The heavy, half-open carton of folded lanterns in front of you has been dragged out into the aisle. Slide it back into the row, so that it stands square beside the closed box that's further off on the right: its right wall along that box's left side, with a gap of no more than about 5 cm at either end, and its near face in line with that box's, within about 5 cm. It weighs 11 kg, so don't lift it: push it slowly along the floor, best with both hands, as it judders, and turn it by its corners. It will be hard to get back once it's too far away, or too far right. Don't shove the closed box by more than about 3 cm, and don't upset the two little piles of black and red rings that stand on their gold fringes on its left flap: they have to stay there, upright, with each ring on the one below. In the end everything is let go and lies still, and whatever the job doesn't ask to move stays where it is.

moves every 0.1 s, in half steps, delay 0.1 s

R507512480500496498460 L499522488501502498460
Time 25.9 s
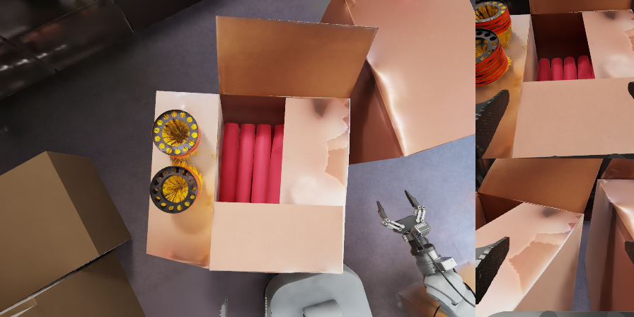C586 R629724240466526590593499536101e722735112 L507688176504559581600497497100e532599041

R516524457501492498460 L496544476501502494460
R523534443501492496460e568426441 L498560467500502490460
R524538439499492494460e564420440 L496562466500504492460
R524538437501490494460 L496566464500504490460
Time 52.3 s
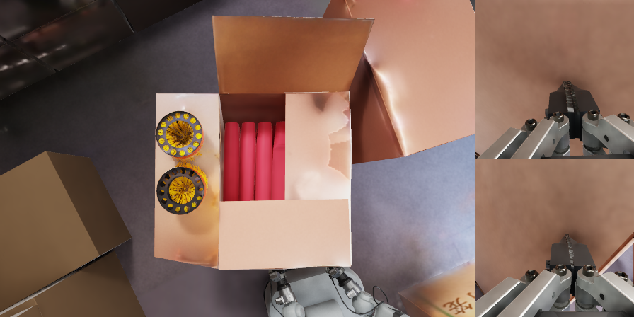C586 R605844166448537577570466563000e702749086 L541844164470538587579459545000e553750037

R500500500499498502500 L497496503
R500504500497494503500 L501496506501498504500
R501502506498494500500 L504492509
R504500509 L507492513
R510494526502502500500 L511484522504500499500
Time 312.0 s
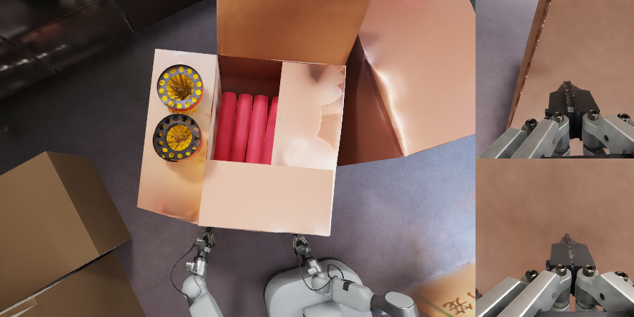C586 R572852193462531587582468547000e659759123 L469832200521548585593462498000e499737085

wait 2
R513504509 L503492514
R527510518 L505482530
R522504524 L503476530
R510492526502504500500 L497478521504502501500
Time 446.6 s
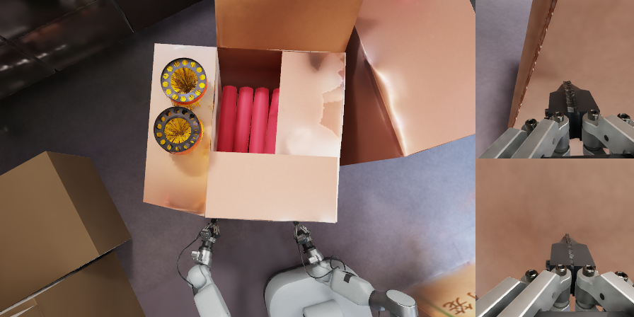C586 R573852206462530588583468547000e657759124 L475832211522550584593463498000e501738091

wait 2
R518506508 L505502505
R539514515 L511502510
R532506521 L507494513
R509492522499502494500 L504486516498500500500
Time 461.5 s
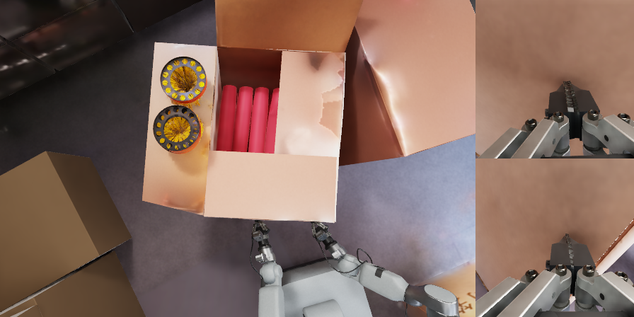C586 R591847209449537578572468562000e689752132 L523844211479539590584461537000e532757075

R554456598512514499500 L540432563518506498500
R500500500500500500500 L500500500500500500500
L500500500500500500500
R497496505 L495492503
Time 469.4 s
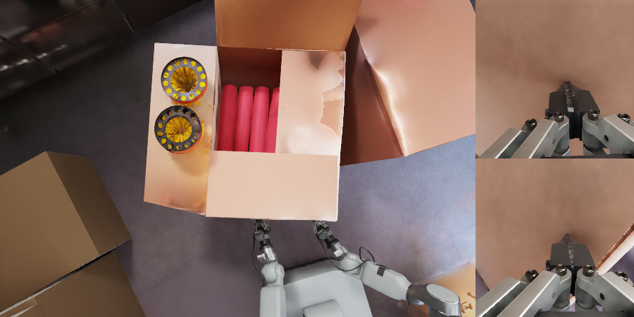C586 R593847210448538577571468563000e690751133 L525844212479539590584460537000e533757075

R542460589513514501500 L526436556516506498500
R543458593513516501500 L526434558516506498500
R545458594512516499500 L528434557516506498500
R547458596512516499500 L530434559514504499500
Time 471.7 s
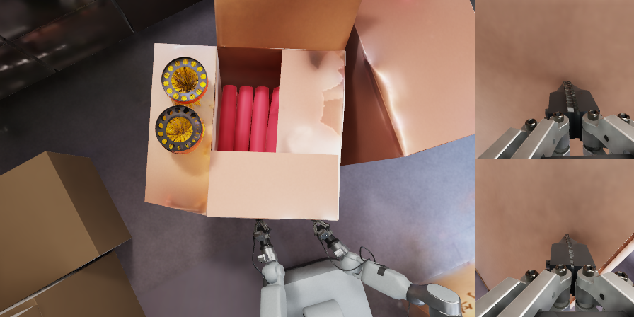C586 R593847210447537577570468564000e690751133 L524843212478537590584459537000e534757075

R501510485 L504520483
R500510484 L506520482
R501508487 L507516486
R500506492 L508514490
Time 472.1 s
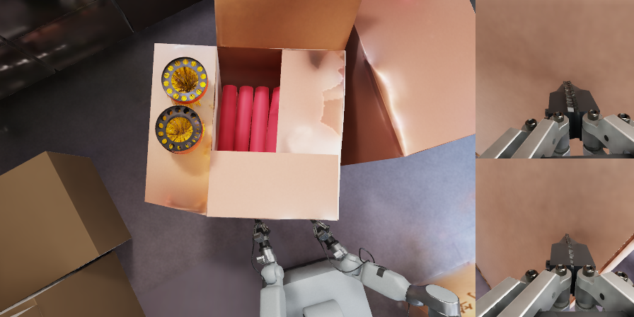C586 R592848208447537577570468564000e690751132 L524846209478537590584460537000e534757075

R501504496 L509510494
R501504496 L509508494
R501504498 L509508494
L509508494
L507506496
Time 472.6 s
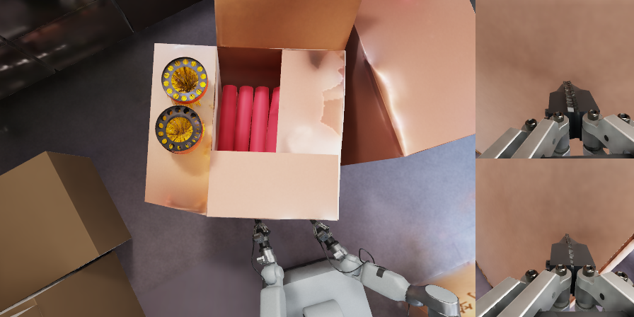C586 R593848207447537577570468564000e690752132 L524846209478537590584460537000e534757075

L503506497
L501504498
hold
hold
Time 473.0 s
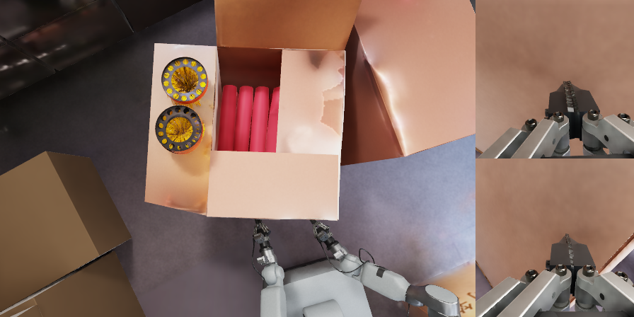C586 R593848207447537576570468564000e690751132 L524847209478538590583460537000e535757075

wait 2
R501496506 L498496509
R503492512 L494492518
R507490519 L495484524500502502500
R509490522500502500500 L499480523
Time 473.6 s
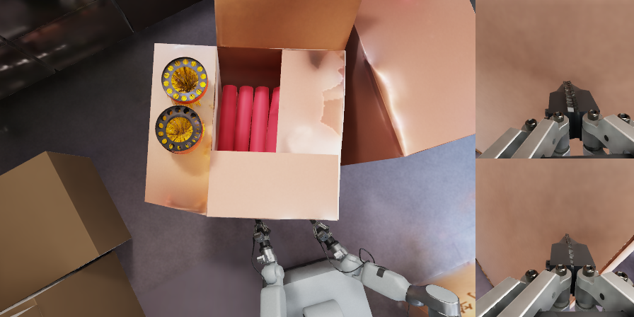C586 R592848208447538576570468564000e690751132 L524846210478538590584460537000e534757075

R509490522 L502480518
R508490523 L504480518
R516482539504506501500 L508474523504502501500
R525476554508510500500 L512462532510504500500
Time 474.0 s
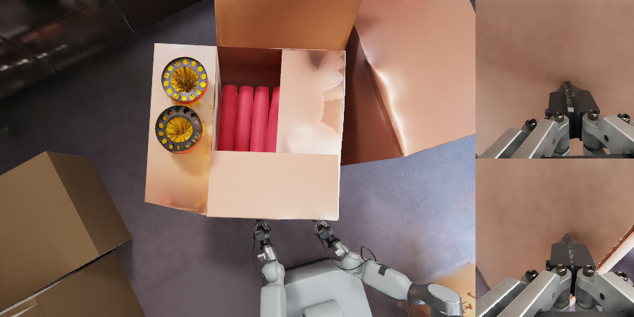C586 R594847211447538576570469564000e691751133 L525844212478539589584460537000e534757076

R533470568510512500500 L517450543512506499500
R541460587511514502500 L521438555516506498500
R542458591513516501500 L524434556516506498500
R545456594513516501500 L524432558516506500500
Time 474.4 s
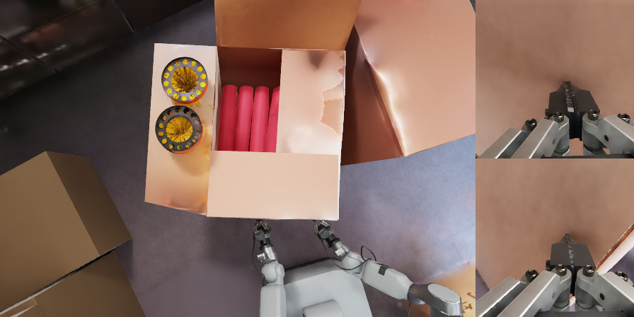C586 R594847211447538576570469564000e691750133 L525844212479539590584460537000e533757076

R547456596513516501500 L527432559516504500500
R550456597513516501500 L528432559516504500500
R552456599513516501500 L531432560516504498500
R555456600512516499500 L533432560516506498500
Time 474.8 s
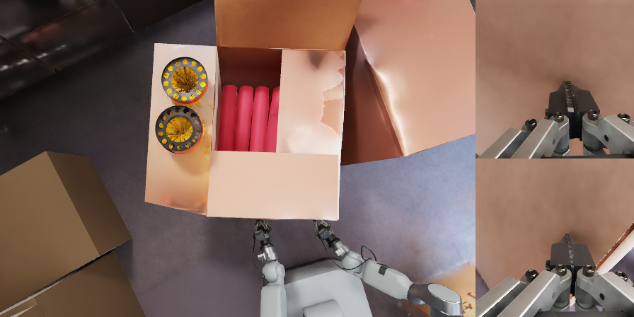C586 R594847211447537576570469564000e691750133 L525844212478539589584460538000e534757076

R557456602512516499500 L537432561516506498500
R560456605513516501500 L540432563516504498500
R558456603513516501500 L538432563516504500500
R500500500500500500500 L500500500500500500500
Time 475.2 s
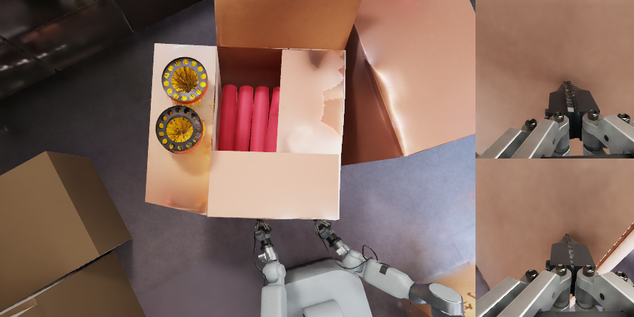C586 R594847211445537575569469566000e692750134 L526845212478539589583460538000e534757076

L500500500
R497496505 L502490510
R497496505
R499496506
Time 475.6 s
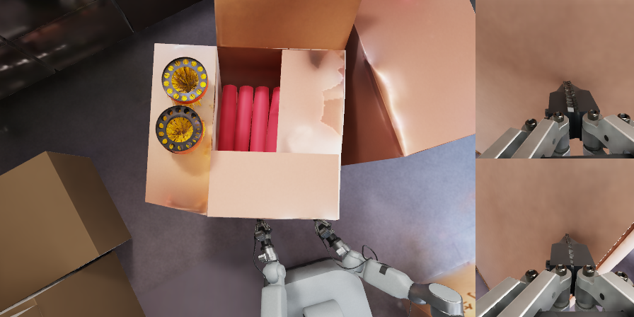C586 R594847211446537576570469565000e691750134 L526845211478540589583460538000e534757075

R499496506
R499496506
R498500499 L497504495
R496502493 L497510488
R496504491 L496516484
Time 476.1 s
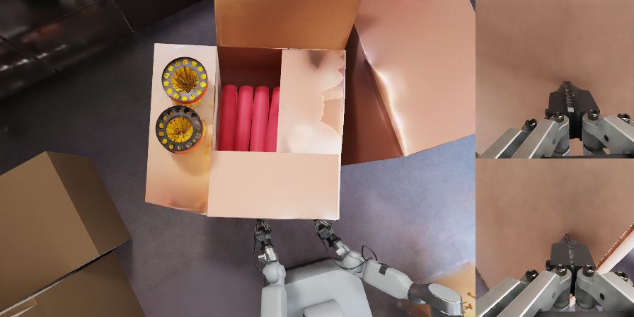C586 R594847211446537576570469564000e691750133 L526845211478539590584460537000e534757075

R499506488 L497514486
R501506487 L497512488
R499506488 L497512488
R499506488 L497514486
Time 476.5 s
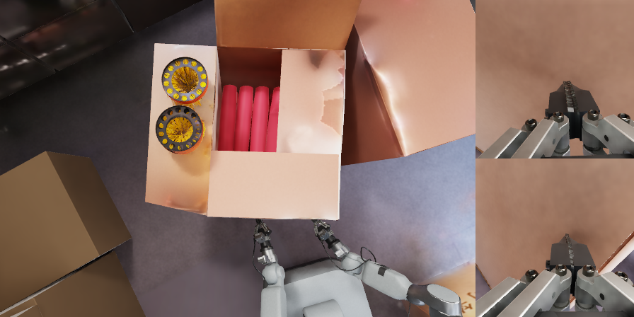C586 R593848209447537576570469564000e690751132 L525847209478539590584460537000e534757075

R500504492 L498510490
R501504496 L499506494
hold
hold
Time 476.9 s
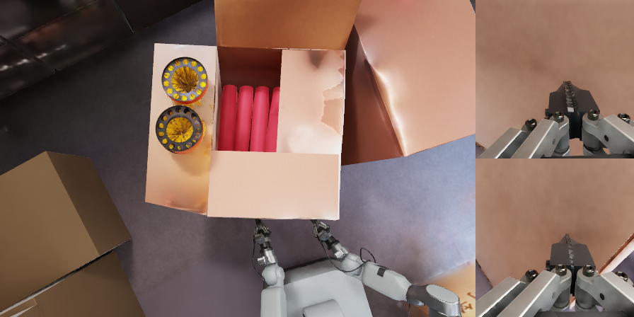C586 R593848208447537576570469564000e690751132 L525848207478539589584460538000e534757075

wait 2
R499496504 L489490515
R496490511 L478478530
R502490516 L485472532
R509492520500504500500 L500476525502502501500
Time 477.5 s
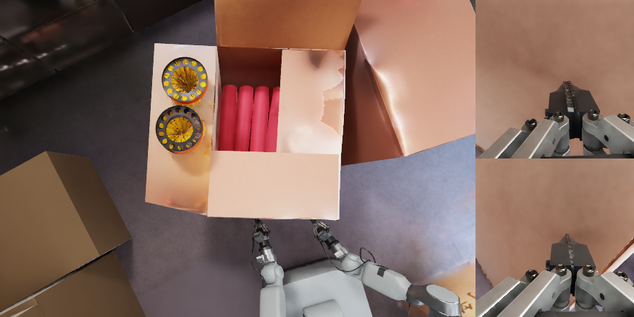C586 R592848208446537576569469565000e690751132 L523846210478540589583460538000e534757075

R515494521 L514484517
R513494520 L514484517
R526490539504506499500 L520476524504504499500
R538484555507510496500 L528468530510506498500
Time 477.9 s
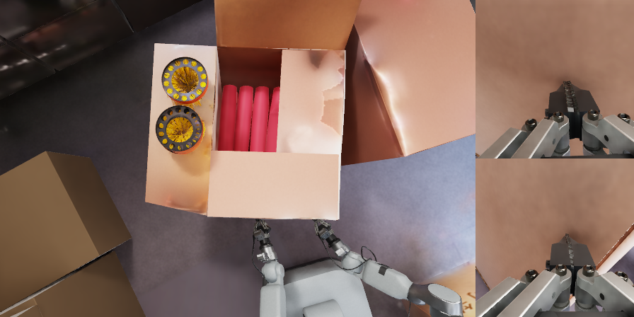C586 R594847211447537576570469564000e691750133 L524844213478539589583460538000e533757076

R551480568509514496500 L538458540512508497500
R564476588509518496500 L549446550514510497500
R567474591509518496500 L551444551514510497500
R572472594511518495500 L554442553514510497500
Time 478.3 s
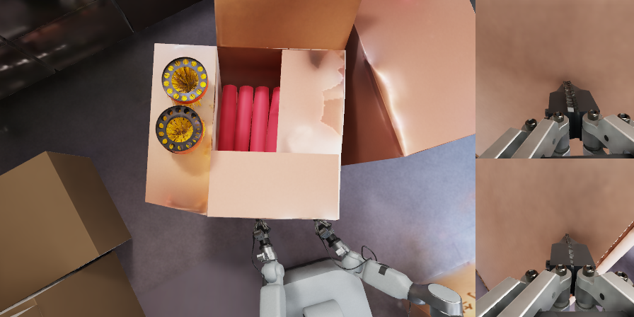C586 R594847211447537576570468564000e691750133 L524844213478539589583460538000e533757076

R574472595511518495500 L556442554514510497500
R577472597511518495500 L558442554514508497500
R579472598511518495500 L561442555516508496500
R582472602511518495500 L563442557516510496500
R500500500500500500500 L500500500500500500500
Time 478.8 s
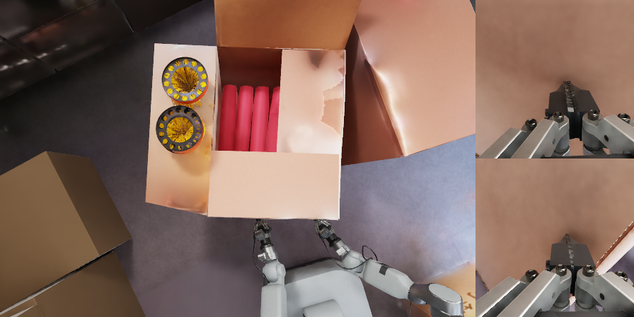C586 R595847211447537576569468565000e691750133 L525844213478539589583459539000e534757076

L500500500500500500500
R501498504 L497494503
R501498504 L497494503
R501498506 L497494503
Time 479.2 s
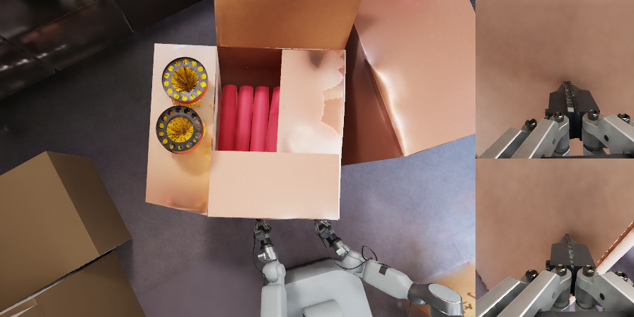C586 R595847211447537576570468564000e691750133 L525844213478539590583459538000e534757076

R501498506 L497496503
R501498506 L499496502
R500502498 L497502497
R498504492 L496508491
R497506488 L495512487
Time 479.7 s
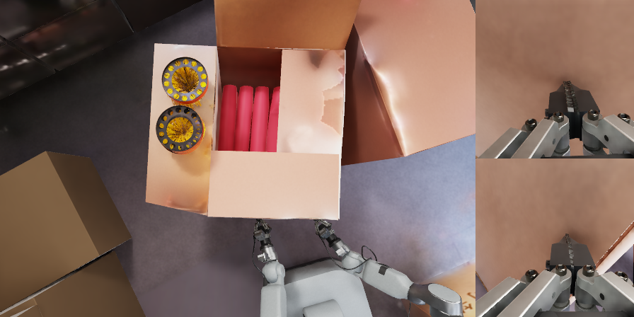C586 R595847211448537577570468563000e691751133 L525843213478538590583459537000e534757076

R499506488 L496516484
R499506488 L499514486
R499506488 L499514486
R497506486 L499514486
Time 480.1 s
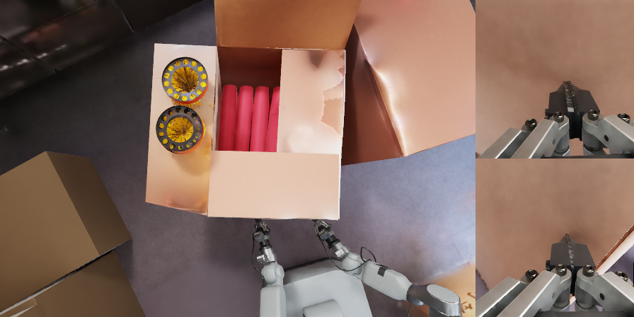C586 R594848209448537577570468563000e690751132 L524845210478538590583459537000e534757075

R498506490 L500512490
R499504494 L501508494
L501504498
L501504498
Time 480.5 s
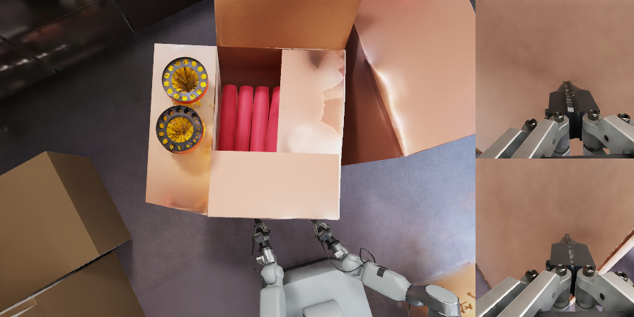C586 R594849208448537577570468563000e690751132 L524847209478538590583459538000e534757075

L501504498
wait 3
R498494507 L496494507
R493488514 L490490517
R498486519 L495484522500502502500
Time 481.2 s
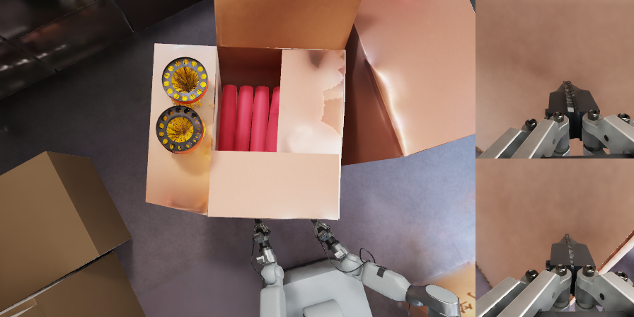C586 R594848208448537577570468564000e690751132 L524847209478539590583459538000e534757075

R509488522498500500500 L503480522501502504500
R515494521 L512482518
R514492523 L517482519
R523488536504506499500 L522476524504504499500
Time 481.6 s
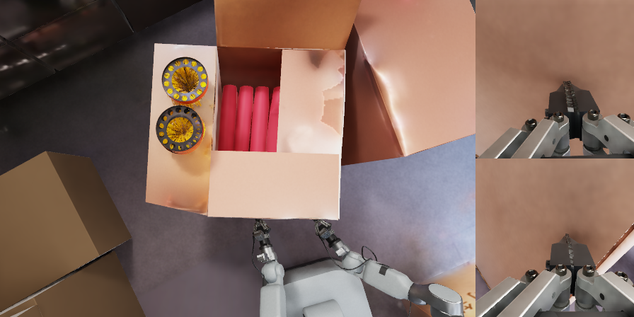C586 R595847211447538576570468564000e691750133 L525844213478538590584460538000e533757076

R537484553508510498500 L527470528508506498500
R550480570510514498500 L538458538512508497500
R564474588510518498500 L548446548514510497500
R567472591511518495500 L551444551514510497500
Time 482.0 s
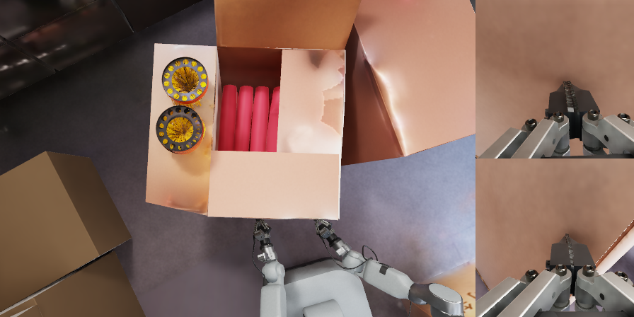C586 R595847211447538576570468564000e692750133 L525844213478538590583460538000e533757076

R570470596511520495500 L554442553514512497500
R573470598511518495500 L556442553514510497500
R575470599511518495500 L558442554514510497500
R577470601512518497500 L560442554514510497500
R580470602512518497500 L562442555516510496500
R582470604511518495500 L565442556516510496500
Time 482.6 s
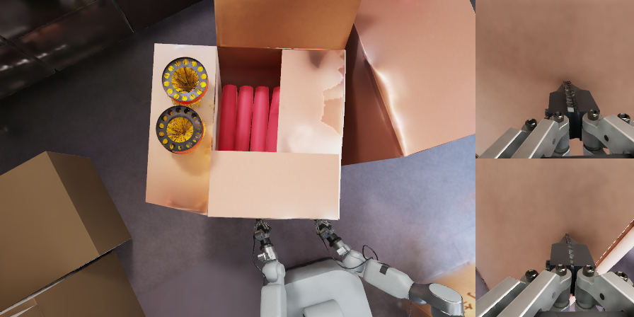C586 R595847212446537575569468565000e692750134 L525844213477539589583460539000e534757076

R582470604511518495500 L565442556514510497500
R500500500500500500500 L500500500500500500500
R500500500 L500500500500500500500
R501498506 L497494503
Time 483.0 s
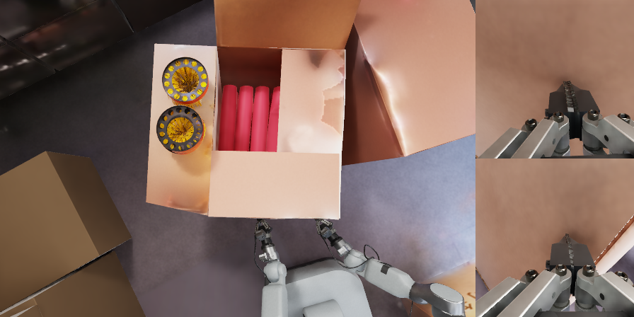C586 R596847211446537575569469565000e692750134 L526844213477538590583459538000e534757076

R502498508 L497496503
R501498506 L497496503
R501498506 L497496503
R501498506 L497496503
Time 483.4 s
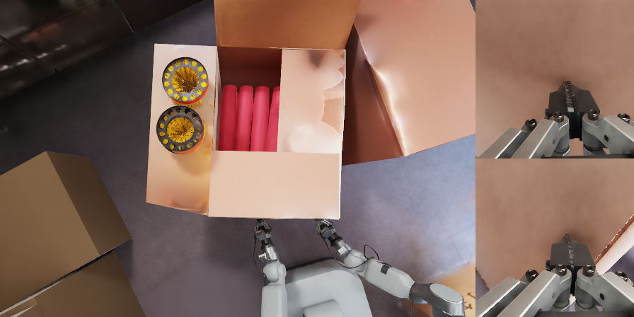C586 R596847212446537575569468565000e692750134 L526843213478538590583459538000e534757076

R500502498 L497502497
R498504492 L496506491
R498506490 L495510487
R499506488 L496514484
R499506488 L497514486
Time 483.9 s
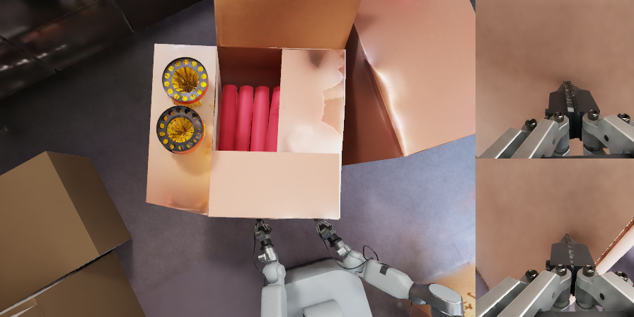C586 R596848211446537576569468565000e691750133 L525844211478538590583459538000e534757076

R497506486 L497514486
R497506486 L499514486
R498504490 L500512490
R501502496 L501506496
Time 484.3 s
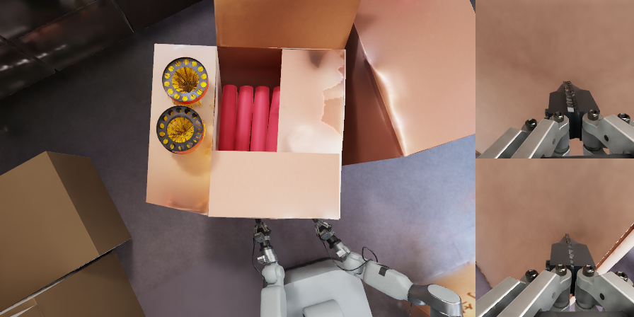C586 R595849208446537576569468565000e691751132 L525846209478538590583459538000e534757075

hold
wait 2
R495496503 L494498508
R488490511 L485494516
R494488518500502500500 L493488520
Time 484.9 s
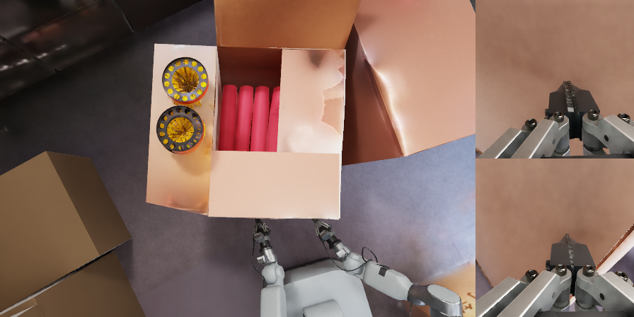C586 R595848209446538576569468565000e691751132 L524846210478538590583459538000e534757076

R503488520500504500500 L504486518499502502500
R510492518 L514484515
R513494520 L514482517
R525490537504506499500 L520478522504504499500
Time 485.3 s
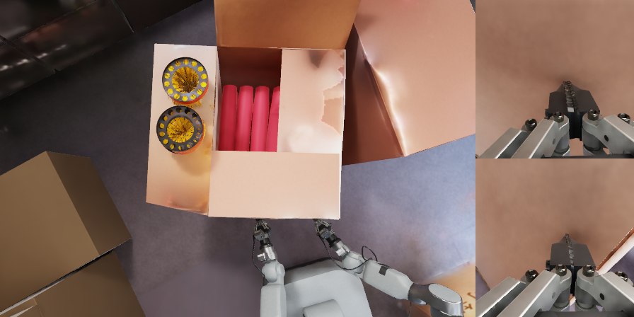C586 R595847211447538576570468564000e691750133 L525844213477539589583460538000e534757077

R537484553506512499500 L527470528508506498500
R549480568509514496500 L538458538512508497500
R564474588511518495500 L548446548514510497500
R569472590512518497500 L551444550514510497500
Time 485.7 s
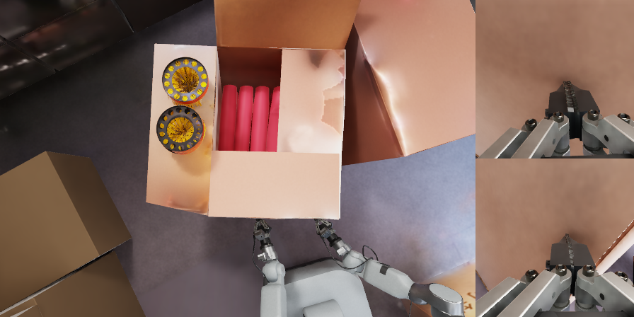C586 R596847212447538576570468564000e692750133 L525844213477539589583460538000e534757077

R572472594512520497500 L553442551516510498500
R572472596511520495500 L556442553516510498500
R572470596509518496500 L556444553514510497500
R575470597509518496500 L556444553514510497500
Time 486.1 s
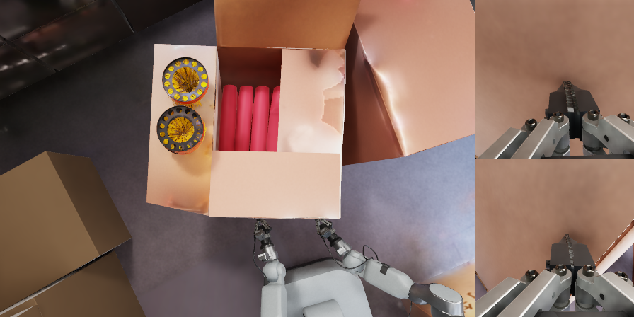C586 R596847212447537576570467564000e692750133 L525844213477538590583459538000e534757077

R577470599512518497500 L558444554514510497500
R579470600512518497500 L561442555514508497500
R582470604512518497500 L562442555514508497500
R580470602511518495500 L561442555514510499500
